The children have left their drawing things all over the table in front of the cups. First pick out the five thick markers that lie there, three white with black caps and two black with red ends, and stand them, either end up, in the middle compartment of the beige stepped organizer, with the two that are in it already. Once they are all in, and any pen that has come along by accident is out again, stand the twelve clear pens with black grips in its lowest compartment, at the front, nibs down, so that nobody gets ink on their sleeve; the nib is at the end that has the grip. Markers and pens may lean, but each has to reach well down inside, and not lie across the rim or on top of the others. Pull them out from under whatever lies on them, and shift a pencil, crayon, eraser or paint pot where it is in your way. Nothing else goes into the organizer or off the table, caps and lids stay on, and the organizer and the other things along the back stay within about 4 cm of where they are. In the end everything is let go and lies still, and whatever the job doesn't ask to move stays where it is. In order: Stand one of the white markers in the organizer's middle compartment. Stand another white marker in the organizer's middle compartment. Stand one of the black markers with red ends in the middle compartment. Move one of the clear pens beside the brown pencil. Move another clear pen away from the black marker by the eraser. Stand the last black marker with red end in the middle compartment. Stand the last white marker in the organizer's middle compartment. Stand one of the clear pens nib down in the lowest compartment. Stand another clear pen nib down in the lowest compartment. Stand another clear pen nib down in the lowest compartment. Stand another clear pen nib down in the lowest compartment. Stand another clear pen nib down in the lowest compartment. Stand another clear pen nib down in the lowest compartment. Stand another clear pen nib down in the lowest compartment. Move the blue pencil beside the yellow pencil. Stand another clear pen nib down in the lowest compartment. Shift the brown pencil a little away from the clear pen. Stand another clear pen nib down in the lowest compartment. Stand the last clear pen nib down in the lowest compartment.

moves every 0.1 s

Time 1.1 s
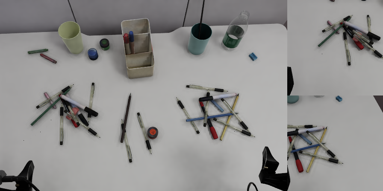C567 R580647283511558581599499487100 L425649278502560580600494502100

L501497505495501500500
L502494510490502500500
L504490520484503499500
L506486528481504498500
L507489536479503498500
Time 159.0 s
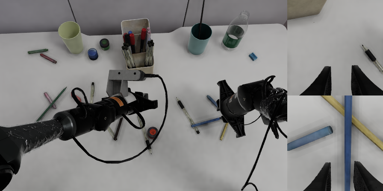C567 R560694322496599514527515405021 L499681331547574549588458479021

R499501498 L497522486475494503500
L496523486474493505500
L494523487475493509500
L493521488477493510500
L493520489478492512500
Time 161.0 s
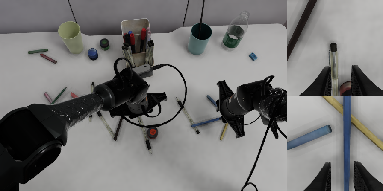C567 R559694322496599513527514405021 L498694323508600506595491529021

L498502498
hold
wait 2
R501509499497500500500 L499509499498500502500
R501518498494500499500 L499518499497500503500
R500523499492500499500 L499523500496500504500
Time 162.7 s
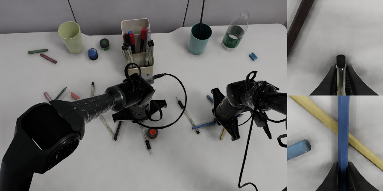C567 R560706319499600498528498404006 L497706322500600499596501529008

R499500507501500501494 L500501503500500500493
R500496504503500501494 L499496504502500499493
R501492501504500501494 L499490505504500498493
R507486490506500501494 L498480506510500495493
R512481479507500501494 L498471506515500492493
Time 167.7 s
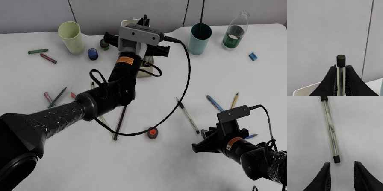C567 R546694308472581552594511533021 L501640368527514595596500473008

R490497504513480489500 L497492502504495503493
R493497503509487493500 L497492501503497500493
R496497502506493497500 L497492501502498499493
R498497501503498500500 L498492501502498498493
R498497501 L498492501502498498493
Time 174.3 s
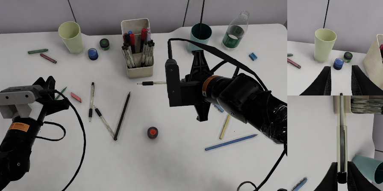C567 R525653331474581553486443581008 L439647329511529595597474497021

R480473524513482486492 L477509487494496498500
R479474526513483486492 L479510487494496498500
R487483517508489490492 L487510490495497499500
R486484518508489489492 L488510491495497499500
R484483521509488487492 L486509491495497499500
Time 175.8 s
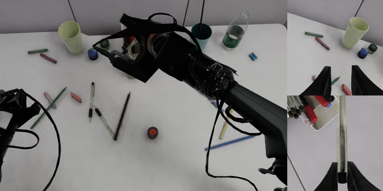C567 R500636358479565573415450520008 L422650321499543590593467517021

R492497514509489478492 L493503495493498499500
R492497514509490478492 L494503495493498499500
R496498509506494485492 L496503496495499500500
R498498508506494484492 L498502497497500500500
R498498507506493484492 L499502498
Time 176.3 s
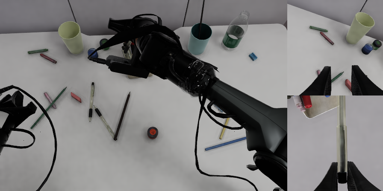C567 R496637362483562577405470503008 L421650320498548588592467520021

R499498506505494485492 L499502498
R499499506505494484492 L499502499
R498499507506494483492 L499502499
R499498506505495485492
R499498506506494483492
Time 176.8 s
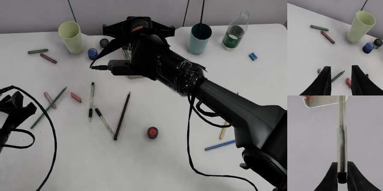C567 R494637365486559579401488492008 L420650319498548588593468520021

R500499506506493480492
R501498504505495484492
R502498502503498490492
R503497501501500496492
R504496501
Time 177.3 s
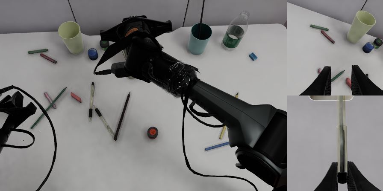C567 R493638366489557582401504485008 L420650319498549587592468520021

R504496501
R504496501
R503497501
R503499500
hold
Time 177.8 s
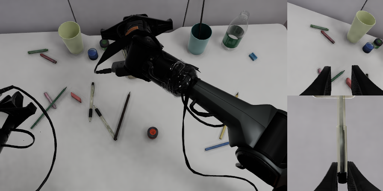C567 R494637366490557582401505485008 L420650319498549587592468520021

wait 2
R500509501498501499492
R500518502496502499492
R499530503495501499492
R499539504495500499492
R499544503497497500492
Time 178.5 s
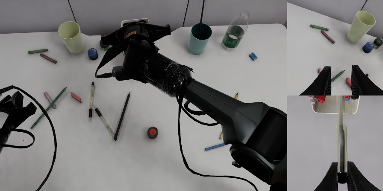C567 R494646366493561579401507485008 L420650319498549587592468520021

R498547503498495501492
R497544504499494502492
R496541504500494502492
R496535504500494502492
R497531504500495502492
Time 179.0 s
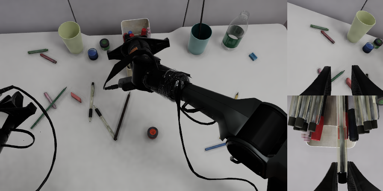C567 R494662367487562578403507479008 L420650319498549587592468520021

R497526503500496502492
R497522502500497502492
R498519502500497502492
R498516501
R499515501
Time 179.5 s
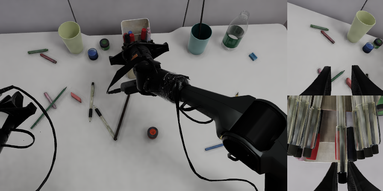C567 R493669368484561578403506475008 L420650319498549587592468520021

R499514501
R499512500498500501514
R499509500498500501513
R499507499499500501510
R499505499
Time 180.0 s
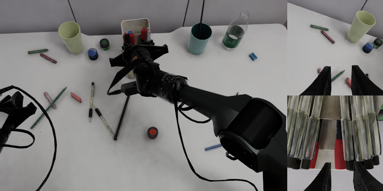C567 R493672368484561578403506475020 L420650319498549587592468520021

R501497494499499502500
R502491488499498501500
R502479471499497503500
R501470458499496504500
R494482452497496504500
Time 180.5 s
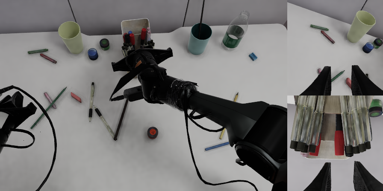C567 R495666362482561577404505474020 L420650319498549587592468520021

R488498453494497504500
R488512456492499502500
R493512469494501501500
R493515471493502501500
R491519470492503501500
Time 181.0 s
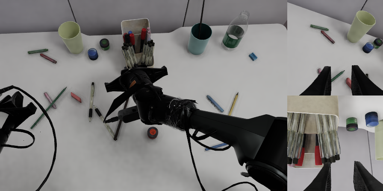C567 R490668345478566571405501470020 L420650319498549587592468520021

R491520470492503500500
R490526469491505500500
R490532469489506499500
R491534470489508499500
R491531472489509500500
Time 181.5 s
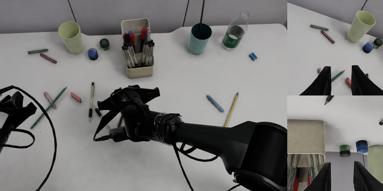C567 R486678333483575564403499475020 L420650319498549587592468520021

R491526477490511501500
R492523480490512502500
R494521483490513502500
R495519484491514502500
R497513489494510501500
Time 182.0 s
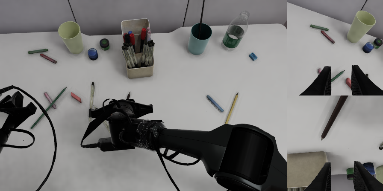C567 R483686326492582556401496491020 L420650319498549587592468520021

R497512490494510502500
R497511491494511502500
R497510492494510502500
R498510492494510502500
R498509492494511502500
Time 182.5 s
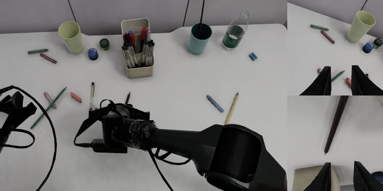C567 R482689324497586551400495503020 L420650319498549587592468520021

R498509492494511502500
R498509492493512503500
R498510491492514503500
R499508493494511502500
R500506496496508501500
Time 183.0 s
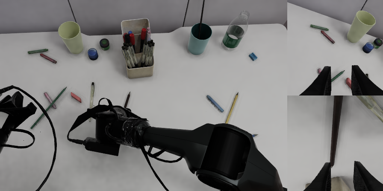C567 R482692321502589545402493518020 L420650319498549587592468520021

R501504498498504501500
R501502499499503501500
R501502499
R501502499
R501502499
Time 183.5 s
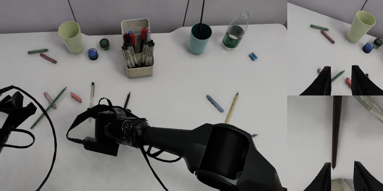C567 R482692321502590544402493520020 L420650319498549587592468520021

hold
hold
hold
R501512500499500498500
R501522501498501496500
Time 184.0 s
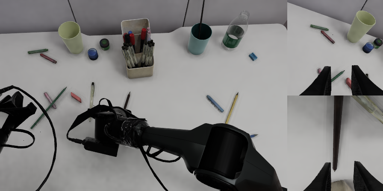C567 R482694321504590543402494521020 L420650319498549587592468520021

R501527504497501496500
R500525507498502497500
R500518508499502498500
R499513508
R499508507500501499500
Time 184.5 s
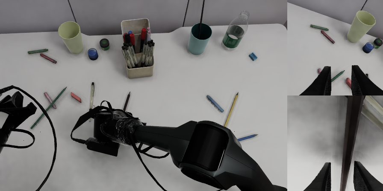C567 R483704322510591540403500524020 L420650319498549587592468520021

R498506506
R498503505
R499501504
R499500503500500500479
R499501503500500500479
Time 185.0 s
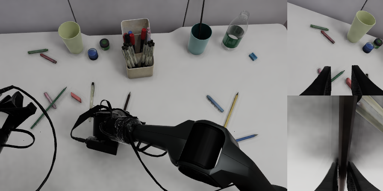C567 R483705323510591540403500524007 L420650319498549587592468520021

R499501503500500500492
R500501502500500500494
R500496501501499500494
R500491501501499501494
R501479501503494503494
R502467501506489504494
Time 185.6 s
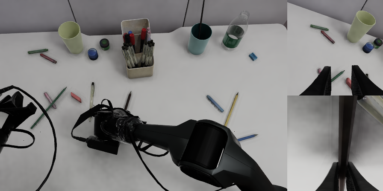C567 R484703323509591541403499523006 L420650319498549587592468520021

R501472502508482504494
R499483503509478502494
R499502502506479499494
R499514501503482497494
R498515501501488498494
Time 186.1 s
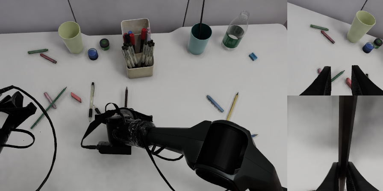C567 R485701324499588548400498501006 L420650319498549587592468520021

R497515500500492498494
R498512500500496499494
R498509500500497499494
R498504500
R497501500
